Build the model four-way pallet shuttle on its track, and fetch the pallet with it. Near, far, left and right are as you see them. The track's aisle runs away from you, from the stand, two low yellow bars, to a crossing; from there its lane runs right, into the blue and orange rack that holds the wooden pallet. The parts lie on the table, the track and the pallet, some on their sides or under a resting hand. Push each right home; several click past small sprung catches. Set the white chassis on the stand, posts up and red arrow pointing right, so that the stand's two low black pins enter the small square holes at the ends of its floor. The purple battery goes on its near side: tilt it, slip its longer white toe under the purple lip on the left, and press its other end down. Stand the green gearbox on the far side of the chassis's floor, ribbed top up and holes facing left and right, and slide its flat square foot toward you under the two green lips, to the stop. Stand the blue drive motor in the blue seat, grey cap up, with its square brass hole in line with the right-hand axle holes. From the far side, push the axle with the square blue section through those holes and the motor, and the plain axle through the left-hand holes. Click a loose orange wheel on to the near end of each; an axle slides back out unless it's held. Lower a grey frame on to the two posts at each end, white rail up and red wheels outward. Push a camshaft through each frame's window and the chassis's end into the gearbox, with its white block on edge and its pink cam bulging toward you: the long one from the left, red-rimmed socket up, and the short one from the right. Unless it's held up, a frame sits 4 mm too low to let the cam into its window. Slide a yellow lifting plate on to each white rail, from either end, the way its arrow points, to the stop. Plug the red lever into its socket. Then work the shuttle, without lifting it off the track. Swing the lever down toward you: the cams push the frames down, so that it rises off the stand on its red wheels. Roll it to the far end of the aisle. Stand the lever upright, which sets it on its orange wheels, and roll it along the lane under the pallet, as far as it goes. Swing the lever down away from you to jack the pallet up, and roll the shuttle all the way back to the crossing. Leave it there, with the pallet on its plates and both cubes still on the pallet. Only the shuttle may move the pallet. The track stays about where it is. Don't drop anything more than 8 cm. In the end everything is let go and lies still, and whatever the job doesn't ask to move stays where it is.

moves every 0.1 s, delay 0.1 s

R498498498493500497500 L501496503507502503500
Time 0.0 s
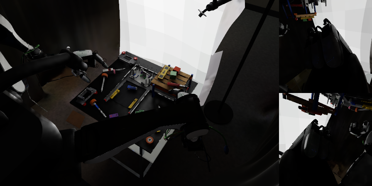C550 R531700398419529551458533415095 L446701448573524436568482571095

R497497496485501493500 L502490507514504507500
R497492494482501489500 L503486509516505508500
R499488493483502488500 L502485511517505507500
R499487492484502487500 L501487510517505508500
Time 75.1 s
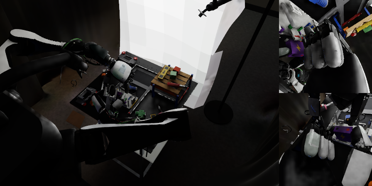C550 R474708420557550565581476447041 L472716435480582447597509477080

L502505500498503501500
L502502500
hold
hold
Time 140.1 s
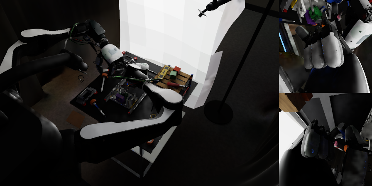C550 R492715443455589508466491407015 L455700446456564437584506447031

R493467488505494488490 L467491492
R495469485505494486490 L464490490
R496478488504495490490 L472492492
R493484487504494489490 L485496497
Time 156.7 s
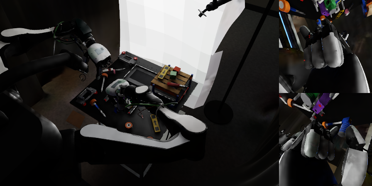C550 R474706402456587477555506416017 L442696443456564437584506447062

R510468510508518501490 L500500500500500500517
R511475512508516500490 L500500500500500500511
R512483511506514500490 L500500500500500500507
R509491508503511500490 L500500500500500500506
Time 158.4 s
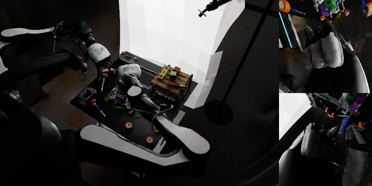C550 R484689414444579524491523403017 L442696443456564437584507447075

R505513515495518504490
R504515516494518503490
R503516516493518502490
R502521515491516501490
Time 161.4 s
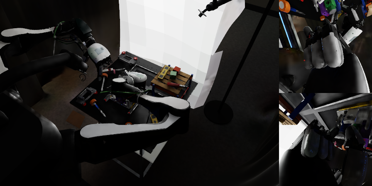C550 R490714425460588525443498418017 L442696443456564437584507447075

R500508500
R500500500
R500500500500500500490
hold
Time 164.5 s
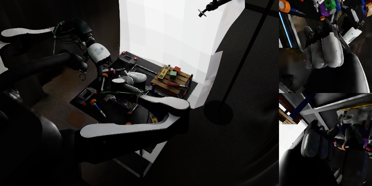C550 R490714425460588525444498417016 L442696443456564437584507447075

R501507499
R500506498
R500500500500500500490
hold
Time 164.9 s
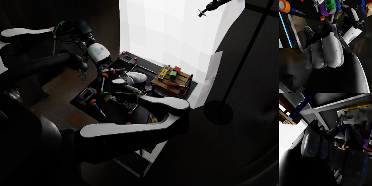C550 R490715425461588526443499418016 L442696443456564437584507447075

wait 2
R500500499
R500500498498500500490
R501500498
R501501498
R502503498
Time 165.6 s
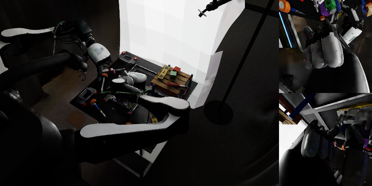C550 R490714425460588525444498417016 L442696443456564437584507447075

R502504498
R501506498
R501507499
R501508498
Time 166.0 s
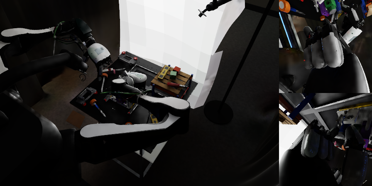C550 R490715425460588526444499417016 L442696443456564437584507447075

R500500500500500500490
hold
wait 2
R499501500500500500514
R500501500500500500514
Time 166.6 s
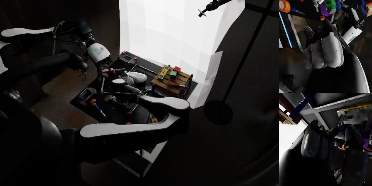C550 R490715425460588526444499417016 L442696443456564437584507447075

R500501500500500500511
R500500500500500500508
R500500500500500500506
R500500500500500500505
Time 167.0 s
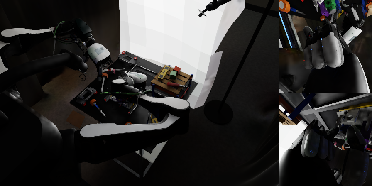C550 R490715425460588526444499417021 L442696443456564437584507447075

R500500500500500500505
R500500500500500500505
R501492500500500500505
R503484499
R504478499
R505477499
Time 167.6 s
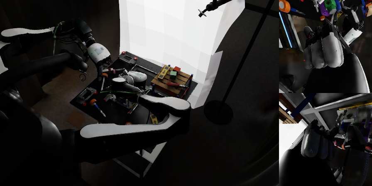C550 R490711425460588525444498417022 L442696443456564437584507447075

R504486499
R503494500
R502499500
hold
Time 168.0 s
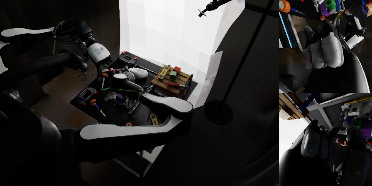C550 R491707425459588526444498417022 L442696443456564437584507447075

hold
R496497499502492498506 L496497510504494500500
R490494499504484498506 L491495521508489499500
R487494499505481498508 L486493528510487498500
R489495499504481497507 L484493529509486499500
R490496498504481496508 L485493529509486499500
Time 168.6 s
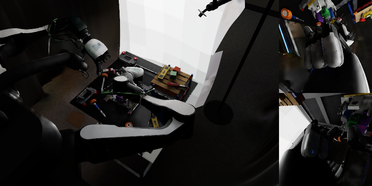C550 R486705425457588520465504407025 L438694452466571439592511461075

R489497499504481496507 L486493528510486499500
R489498498504480496508 L486493528510486499500
R489498499504480496507 L486493527509487498500
R490498499504481495508 L491496517506492499500
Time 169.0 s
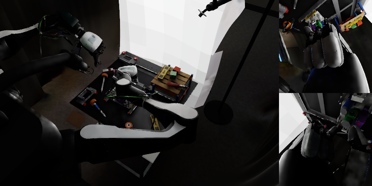C550 R481704425457589514491511401028 L433692463477579444597513480075

R490498499504481495508 L496498506502497500500
R489499499504481495509
R489499499504481495507 L501499498
R490500499504481494508
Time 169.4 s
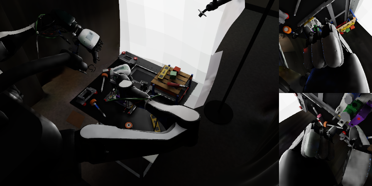C550 R476703424461592508519516403032 L432691465479581445598514484075

R490500499504481494507
R490501499504481494508
R490501500504481494507
R490501500504481493509
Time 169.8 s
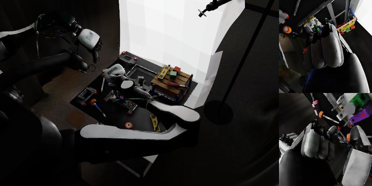C550 R472703424466594503544519412035 L432691465479581445598514483075

R489501501503481492508
R491501500502488495507
R495499501501495498506
R499499501500499500505
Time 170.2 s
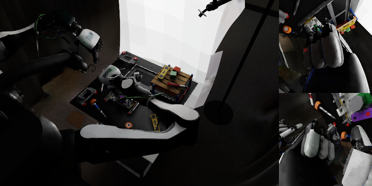C550 R469704423472596500559517421038 L432691465479581445598514483075

R500499501500500500505
R500499501501500500505
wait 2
R495499501501492498511 L500501500
R490499501502485496511 L500501501
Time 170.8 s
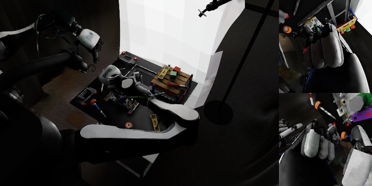C550 R469704424475597500562517423040 L432691465479581445598514483076

R486499499502481497509
R484500498501481498507
R485501499500480498506
R486502500501480496506
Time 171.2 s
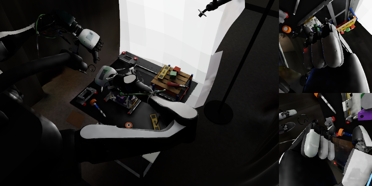C550 R464704423480598497581515443045 L433691465479581445598513483076

R486502501502480496505
R485502501503480496505
R485503500502480496505
R485504500502480496505
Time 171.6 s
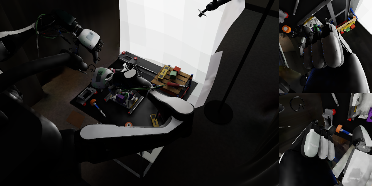C550 R460705424487599496593511466045 L433691465479581445598513483076

R485504500502479495505
R485504500502479495500
R484505500502479496500
R484506500502480496500
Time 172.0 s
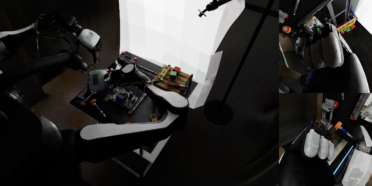C550 R456706424494600496600506493045 L433691465479581445598513483076

R484506500502480496500
R484506500502480496500
R484507500502479495500
R484508500502479495500
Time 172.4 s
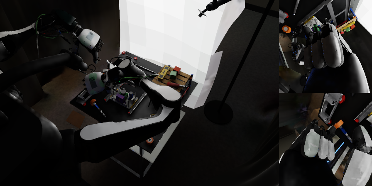C550 R451709424501600499598499519045 L433691465479581445598513483076

R483508499502479496500
R482508499502480496500
R484508499502481496500
R485507500501483496500
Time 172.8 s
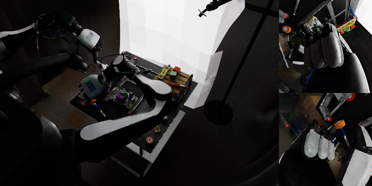C550 R447712424506600503589493544045 L433691465479581445598513483076

R488506500501486497500
R489505500501489497500
R491506499501490497500
R491505499501490498500
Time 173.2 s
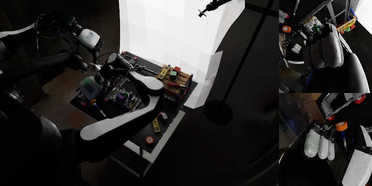C550 R443715424510599506581489558045 L433691465479581445598513483076

R492506499501490498500
R494504500501493498500
R496502500500497499500
R497501499
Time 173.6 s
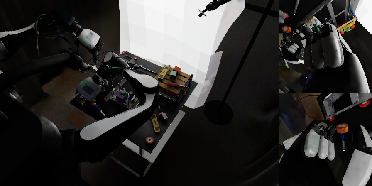C550 R442716424511599508575486564046 L433691465479581445598513483076

hold
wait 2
R498505497500499500496
R497509494
R497512493499500501500
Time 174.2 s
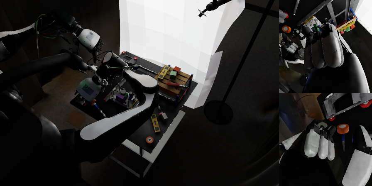C550 R441717423511599508575487565046 L433691465479581445598513483076

R497511493
R499507496
R500506498
R501507500
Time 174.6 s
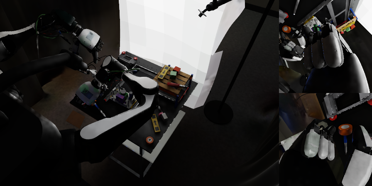C550 R440720421510599507575488565046 L433691465479581445598513483076

R502509500
R501506501
R501505501
R500506501
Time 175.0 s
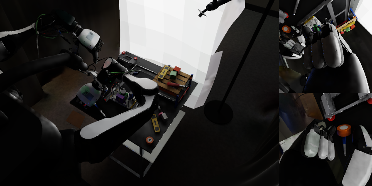C550 R440723421510599507575488565046 L433691465479581445598513483076

R500507500
R500505500500500500460
R500502501500500500460
R500500501500500500470
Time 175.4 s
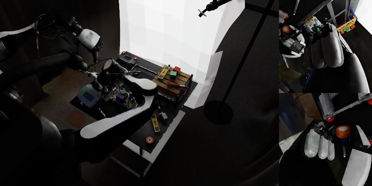C550 R440724421510599507575488565033 L433691465479581445598513483076

R500500501500500500470
R500500500501500500470
hold
hold
hold
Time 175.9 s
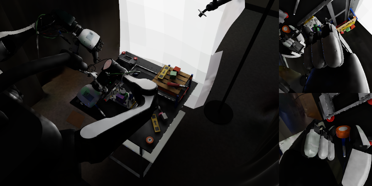C550 R440724421510599507575488565033 L433691465479581445598513483076

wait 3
R501488501
R501476501
R500479501
R500489500
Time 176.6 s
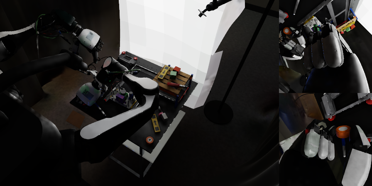C550 R440719422509599509575487565033 L433691465479581445598513483076

R500498498
R501500498
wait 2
R511491505498505500490
R521482511497511499490
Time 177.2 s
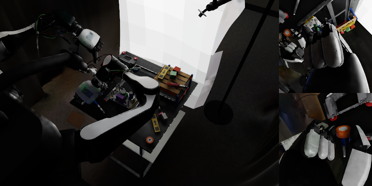C550 R441718421510599507576488564033 L433691465479581445598513483076

R526478515498513499490
R529478518500514500490
R530480518499515500490
R527484516499513500490
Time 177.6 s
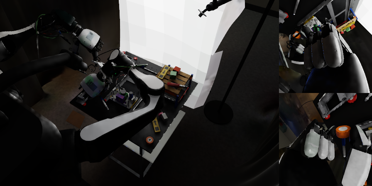C550 R451710427512599502586488550033 L433691465479581445598513483076

R528485518499514500490
R529485518499515500490
R525487516500513500490
R527489516499514500490
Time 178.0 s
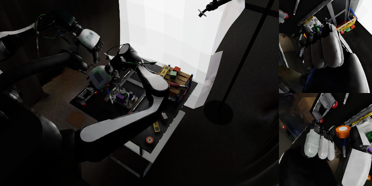C550 R461705433513599499593488534033 L433691465479581445598513483076

R530490517498515500490
R525491516499512500490
R526492517499513499490 L504505493504505502505
R529494518498516499490 L508509487507509505505
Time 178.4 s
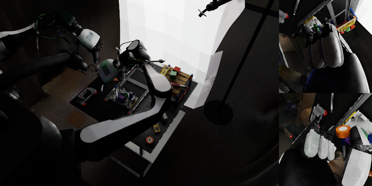C550 R471703438513599494598488517033 L433692465478582446597514482076

R523495515500512500490 L508508486506508505500
R525497516500513500490 L509508485506509506505
R529499517498515500490 L509510485508510507505
R523499514499512500490 L507509487506509505505
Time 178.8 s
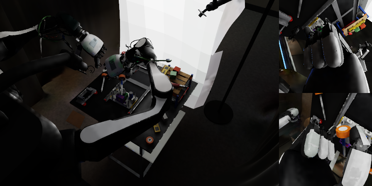C550 R481702444512599490599488499033 L435695460465584458593525473077

R523501516499513500490 L509508485506509505505
R525503517498514500490 L509510485508510506505
R521503515499512500490 L508508487506509505505
R522506515499512499490 L509508485506509505505
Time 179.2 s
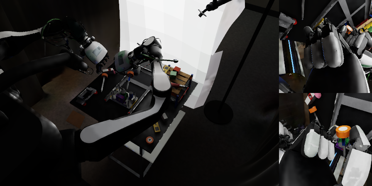C550 R492702451511599487597487480033 L438699455455584469587533464078

R524509516498514500490 L509510485508510507505
R520508514498512500490 L507509487507509506505
R520510514499512500490 L510508485506510505505
R521514515498513500490 L509509485507510506500
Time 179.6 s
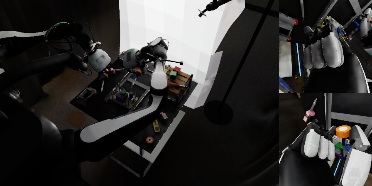C550 R501706456509598483593486465033 L441702451446583483580543459079

R517514514498511500490 L508509486506509505500
R509516508499506500490 L510510483507510506500
R500517503 L510511483508511507500
R495513500 L509508486506510505500
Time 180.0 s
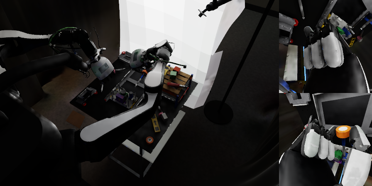C550 R507712459507598482588485455033 L443706446438578498570555455080

R496512499 L506503491503505501500
R498512499 L502500498
R498511498
R498509498
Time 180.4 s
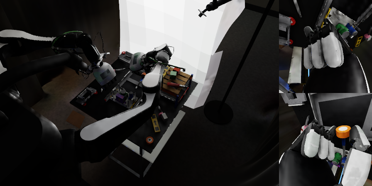C550 R507716458507598481588485456033 L445707443437578502568556453080

R498508499
R498507499
R498507499
R498507499
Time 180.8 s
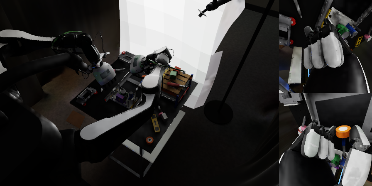C550 R507719458507598481589485456033 L445707444437578503568556453080

R498506500
R498503500
R497500501
R497499501
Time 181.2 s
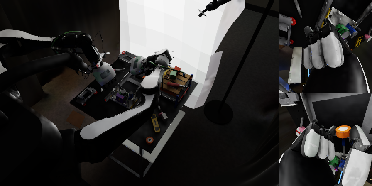C550 R507721457507598481588485456033 L445707443437578503568556453080

R497499501
R498500500
R498500500
R498500500
R498499501
R498499501
R498499500
R498500500
R498500500
